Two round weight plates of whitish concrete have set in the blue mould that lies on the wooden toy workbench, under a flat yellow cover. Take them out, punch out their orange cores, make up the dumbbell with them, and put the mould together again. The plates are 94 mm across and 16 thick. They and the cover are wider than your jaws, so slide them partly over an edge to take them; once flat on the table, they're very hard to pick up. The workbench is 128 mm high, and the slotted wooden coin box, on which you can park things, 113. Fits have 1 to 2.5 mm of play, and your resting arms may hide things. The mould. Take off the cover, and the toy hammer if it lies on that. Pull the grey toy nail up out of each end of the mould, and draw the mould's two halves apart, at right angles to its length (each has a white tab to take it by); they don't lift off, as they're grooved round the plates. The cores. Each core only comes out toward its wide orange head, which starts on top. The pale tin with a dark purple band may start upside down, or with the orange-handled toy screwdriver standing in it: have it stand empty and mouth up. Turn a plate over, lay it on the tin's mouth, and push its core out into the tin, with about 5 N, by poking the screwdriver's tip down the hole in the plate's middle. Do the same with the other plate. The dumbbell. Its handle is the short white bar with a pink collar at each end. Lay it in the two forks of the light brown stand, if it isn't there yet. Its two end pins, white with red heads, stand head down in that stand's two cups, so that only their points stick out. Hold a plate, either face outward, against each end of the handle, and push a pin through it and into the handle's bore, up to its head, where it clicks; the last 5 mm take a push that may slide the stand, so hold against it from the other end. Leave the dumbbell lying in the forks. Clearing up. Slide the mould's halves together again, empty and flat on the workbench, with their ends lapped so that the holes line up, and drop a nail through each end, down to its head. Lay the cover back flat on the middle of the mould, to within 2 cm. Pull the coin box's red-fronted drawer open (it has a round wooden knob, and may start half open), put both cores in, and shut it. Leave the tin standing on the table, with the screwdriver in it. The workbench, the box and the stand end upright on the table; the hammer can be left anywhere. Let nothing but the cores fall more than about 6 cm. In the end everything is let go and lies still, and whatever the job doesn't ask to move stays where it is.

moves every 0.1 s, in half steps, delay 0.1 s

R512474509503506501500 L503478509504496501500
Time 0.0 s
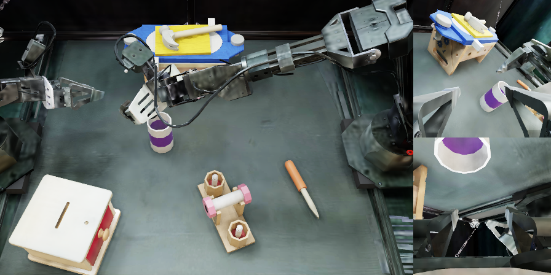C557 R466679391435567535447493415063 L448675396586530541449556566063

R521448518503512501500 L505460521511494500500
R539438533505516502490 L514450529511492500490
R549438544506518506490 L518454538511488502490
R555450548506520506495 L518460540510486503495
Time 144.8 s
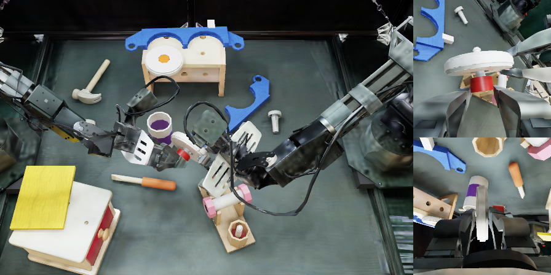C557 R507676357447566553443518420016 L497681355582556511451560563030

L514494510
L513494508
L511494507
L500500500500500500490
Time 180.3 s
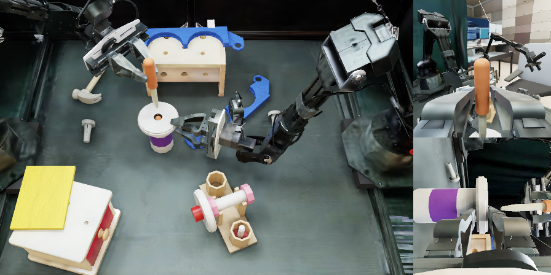C557 R489687383405499533501400500016 L481650386574499432568495573020

hold
L501508496497500499490
L504516492
L503520490496500501490
L502526489495500504490
L502530487495502504490
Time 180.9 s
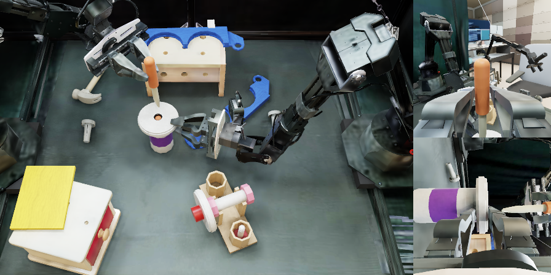C557 R489687383405499533501400500016 L482650386574497433567495574020

L501532485496502506490
L502532487
L502532489
L503530490
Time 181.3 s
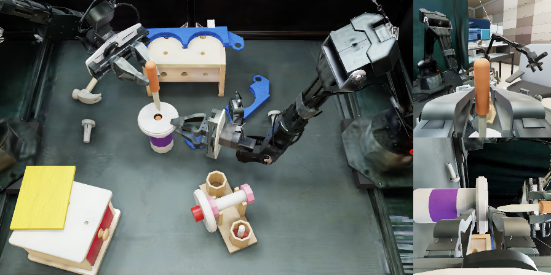C557 R489687383405499533501400500016 L482653386574497433567496574020

L500524489
L499518490
L499516490
L499516490
L499516490
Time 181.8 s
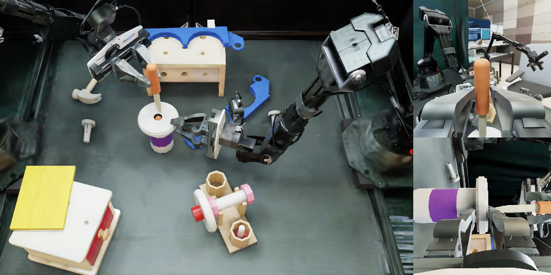C557 R489687383405499533501400500016 L482654385574497433567496574020

L499512492
L499508496
L499506498
hold
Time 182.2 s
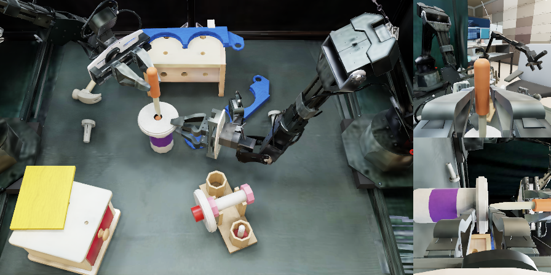C557 R489687383405499533501400500016 L482656385574497433567498574020

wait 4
L500502500
L500504500
L500508500
L500514500
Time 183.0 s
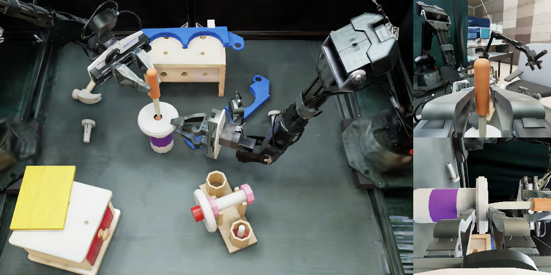C557 R489687383405499533501400500016 L482656384574498433567498574020

L498516501
L496516499
L496512499
L496518501
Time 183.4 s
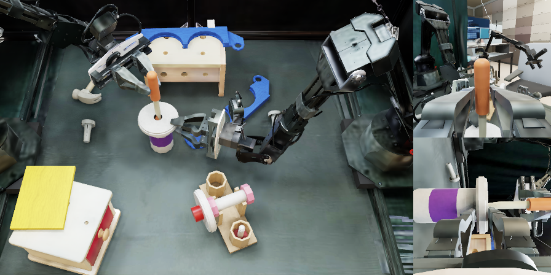C557 R489687383405499533501400500016 L482658384574497432567497574020

L498522501
L499524503
L500520500
L500516500
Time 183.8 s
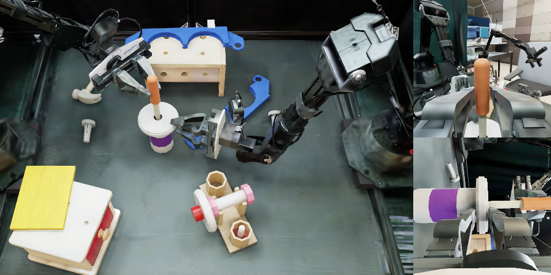C557 R489687383405499533501400500016 L482661384574497432568498574020

L501514502
L500508500
hold
hold
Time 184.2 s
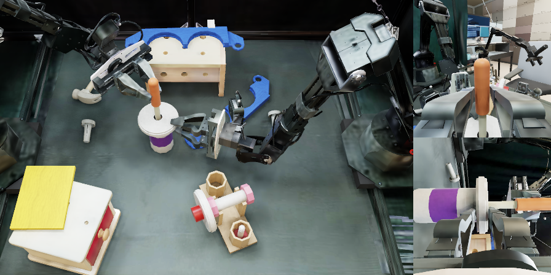C557 R489687383405499533501400500016 L482663384574498432567498574020

hold
hold
R500498500498500501523
R500500500500500500523
R500500500500500500518
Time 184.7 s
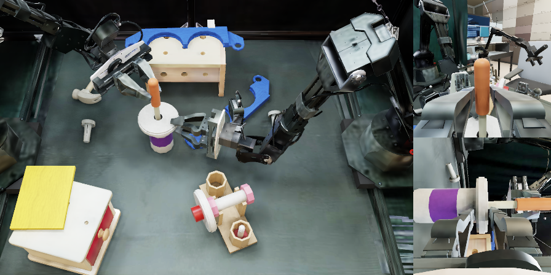C557 R489687383405499532501400501035 L482663384574498432567498574020

hold
hold
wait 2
R528496488 L500480500
R554494479 L500462500
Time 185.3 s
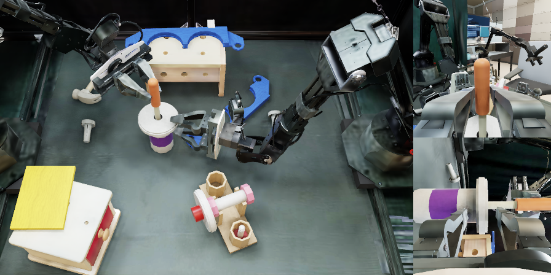C557 R490687383405499533501400500037 L482663384574498432567498574020

R552492478 L500462500
R547478471498500501494 L501458502
R547464464498502501494 L501456502
R549456458 L503450503
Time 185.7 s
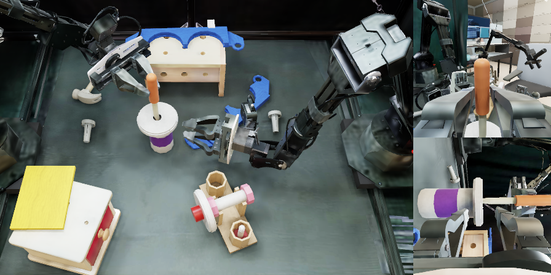C557 R498683377405499533502400501032 L481658384574498432568500574020

R543452453494500502500 L503450503505502496490
R539450454492500501500 L501450504507502495490
R537448455490500501500 L501450504508502497490
R527468467493500498500 L501462504506502498490
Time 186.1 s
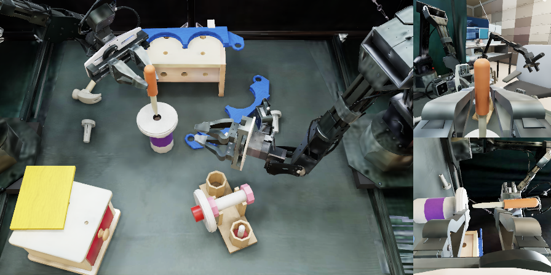C557 R504673368405498532504400506032 L481651383573498431569498573020

R526474465491498499500 L498466505510504499490
R530470458487498498500 L493464505514506497490
R533462444485496499500 L487458505518508496490
R525478457490496497500 L492466507512506498490
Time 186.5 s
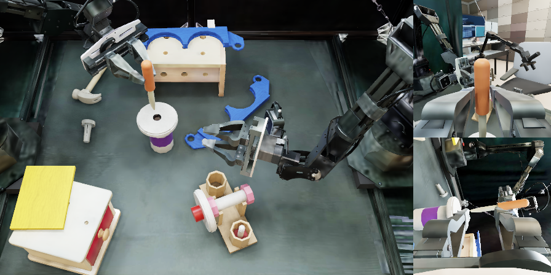C557 R509665360405499531505401514032 L480648383570503428572494570020

R526496455491494493500 L486472507515506499490
R530506447490492489500 L479476505519510500490
R538508427489490487500 L475474507523512498490
R526510448492492490500 L483478506516508498490
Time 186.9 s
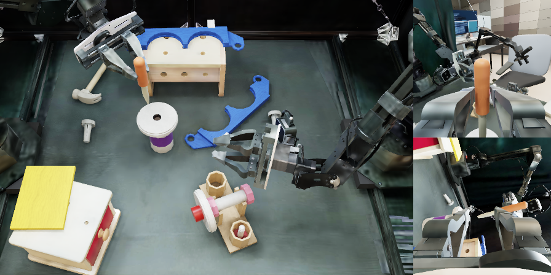C557 R514664350404506526500402521032 L476645383565510424576489564020

R513508476456500507500 L477484506521510499490
R499504498416508519500 L465488502527514499490
R498502501395512526500 L459498504534518499490
R497506499391510528500 L460512506536520500490
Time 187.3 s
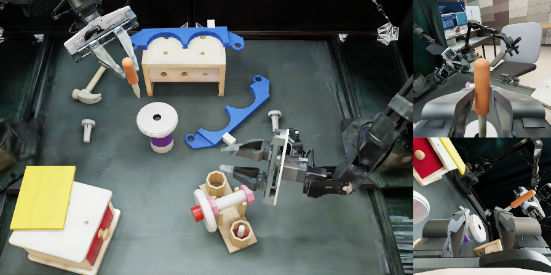C557 R516664348403508525509422561032 L470645382557521421582482555020

R497506499391510528500 L466524506536520500490
R497506497391510528500 L470532506536520500490
R498508494391510528500 L477536508536520500490
R497506492391510528500 L481538507536520500490
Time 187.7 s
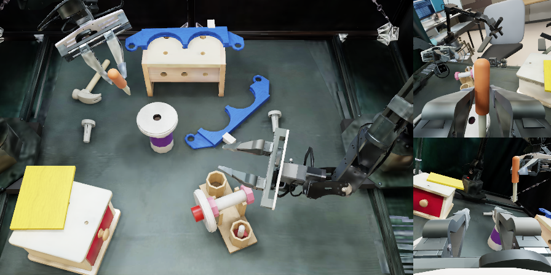C557 R516664348403508525523485596032 L463652382546538420589474538020

R499506496389510528500 L485540505536520500490
R497506497389510528500 L487542505536520500490
R497508497389510528500 L489542506536520500490
R498508494389510528500 L491542505536520500490
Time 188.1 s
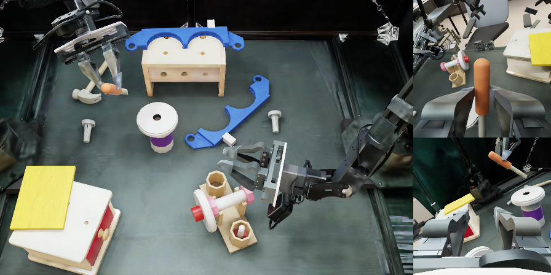C557 R516664348403508524525556579032 L459661382535554423593469521020

R499506496388510526500 L491544505536522500490
R499504496388510526500 L491544505536522500490
R497504497387510529500 L491546503535520503490
R496500495385512530500 L488548502535520503490
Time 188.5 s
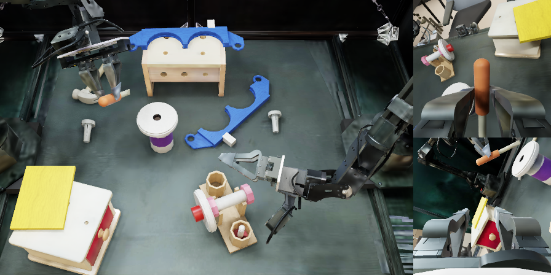C557 R516665348403509524514597520032 L457670383524569432595468501020

R497498497385512530500 L488550502535520503490
R497498499385512530500 L488550502534522501490
R498498494383510530500 L488550502534522501490
R497500499385510530500 L488550502534520501490
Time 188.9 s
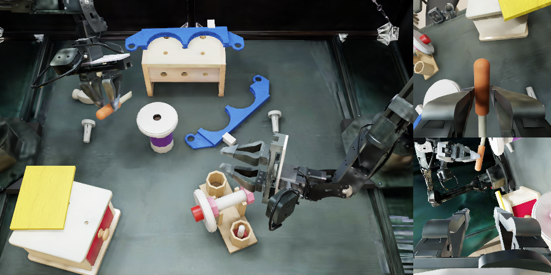C557 R516665348403508524495586449032 L454679383514582445594471481020

R497498499385512530500 L488550502535520503490
R498500501385512530500 L489548504535520503490
R498502501385510528500 L489550504534522501490
R499504503387510527500 L491548505534522501490
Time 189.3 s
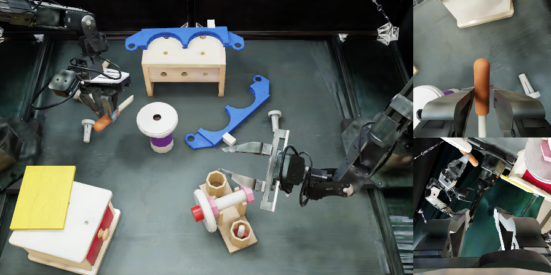C557 R516665346403508524479527406032 L452688383506592461591478464020

R511524483429506508500 L493542505530518500490
R523542462469502490500 L495536504526516501490
R531558443490496478500 L496532506523512500490
R520544455494496483500 L497522503517508500490
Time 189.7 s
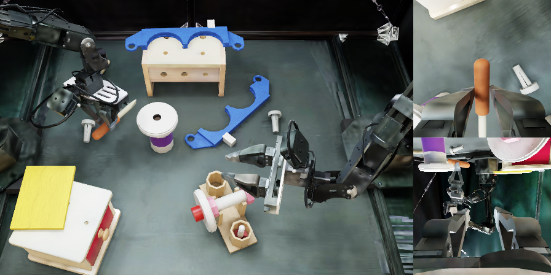C557 R519669342404516522477496403032 L450695383502597476585486450020

R518548460497498484500 L497524503517508500490
R519558457497500480500 L497528503519508500490
R523568445498498475500 L497532503522512501490
R518552460498498482500 L499524503515508501490
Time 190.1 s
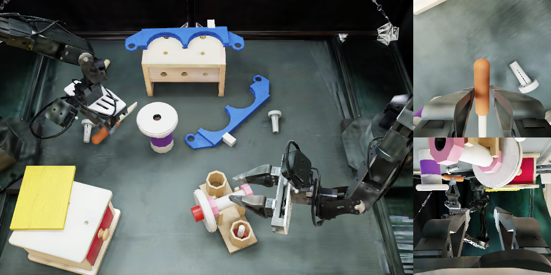C557 R522678334406527521478497403032 L449700383501599486582491443020

R514552468498500488500 L501526502513508502490
R513556470499502490500 L499528503513506502490
R514556468499502492500 L501528502513508502490
R513550470498502494500 L501526502513506502490
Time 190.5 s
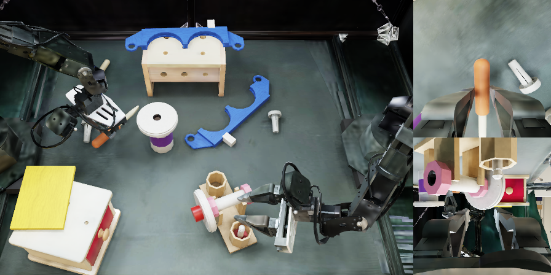C557 R525686329408534521478499403032 L449704383499600493579496439020

R509536478 L501518504509504501490
R505530490 L501520502506502500490
R501528496 L501520502
R499526498 L503520501
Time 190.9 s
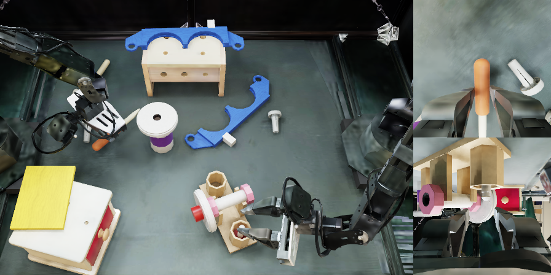C557 R526692327409535521477499403032 L449707384499600497577499437020

R501524496 L503518501
R501520496 L503516501
R501522496 L501516502
R500522494 L503518501
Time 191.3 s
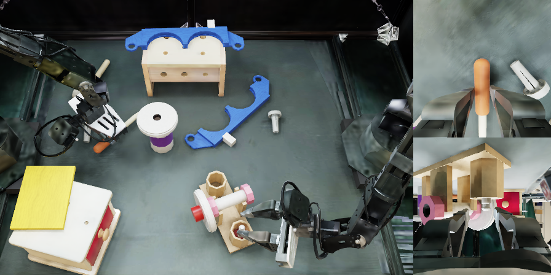C557 R527695327409535521477499403032 L449709384499600497577499437020

R499518496 L503514501
R499512496 L503510501
R499506496 L503504501
R499504498
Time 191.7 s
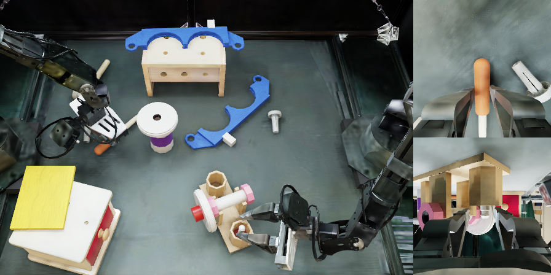C557 R526697326409535521477499403032 L449711384499600497577499437020

R499504498
R501504497
hold
hold
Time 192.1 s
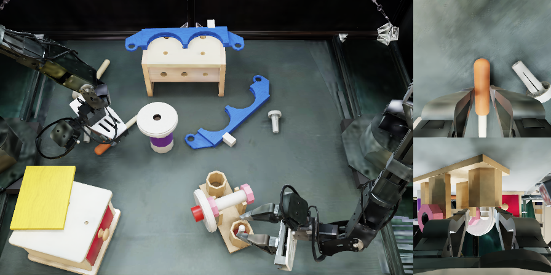C557 R526697326409535521477499403032 L449711384499600498578499437020

hold
hold
R500502500501500497468 L500500500500500500520
R501502497501500497468 L500500500500500500520
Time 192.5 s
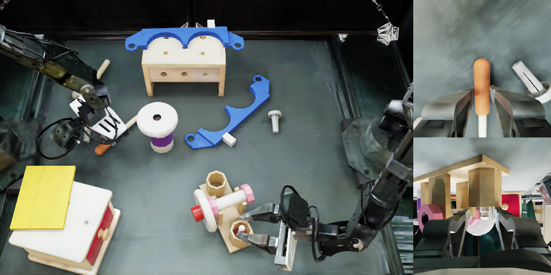C557 R526697326409535521477498403018 L449711384499600498578500437024

R500500500501500497482 L500500500500500500514
R500498500500500500490
R499500503500500500490
R499500503500500500490
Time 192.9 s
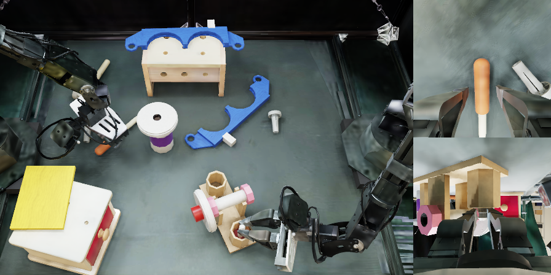C557 R526697326409535521477499403011 L449711384499600498578500437038

hold
R499476503 L500478500504502494500
R500456500 L500454500509504488500
R500438500 L503452501515510476500
R500434500 L503464501518512468500
R499434498 L505472502520512461500
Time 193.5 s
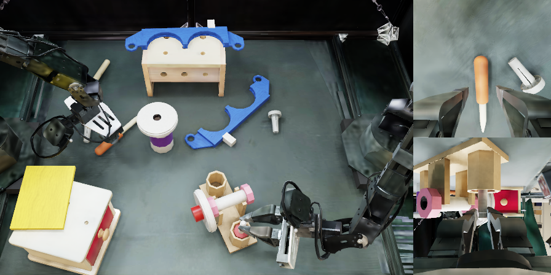C557 R527689326409536521477500403011 L449705384510599505575496434038

R497434499 L505474502520514459500
R501434504496498495490 L510474503516514456500
R506436511496498489490 L510474503514512455500
R515446524496496478490 L510472503511510454500
